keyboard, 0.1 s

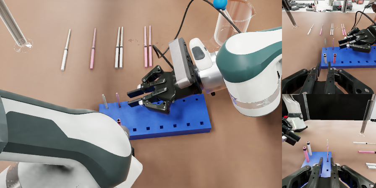R -48 640 381, -92 37 -9, -10 1 100, 23. L -110 606 260, -6 64 77, 100 2 6, 22. Camera 706, -4 85 52, 100 5 0

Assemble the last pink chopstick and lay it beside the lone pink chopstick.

R> x1 L> d9 f3 s3 i4 x1
